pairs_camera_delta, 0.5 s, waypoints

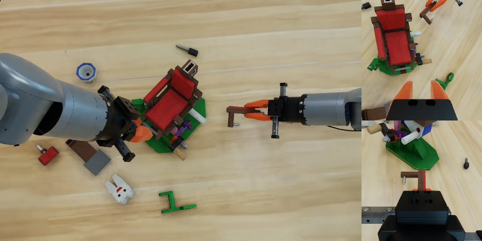R 158 -23 739, -76 0 64, 8 -99 9, 14. L -65 14 534, 41 14 90, 60 70 -39, 23. Camera 756, 0 -30 -95

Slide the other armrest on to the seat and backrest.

R: position x=-6 y=+3 z=-13 rotation rx=+5.8 ry=-2.3 rz=-1.6 grip=-14 | L: position x=+4 y=+23 z=-24 rotation rx=+1.2 ry=+5.3 rz=+3.2 grip=+1
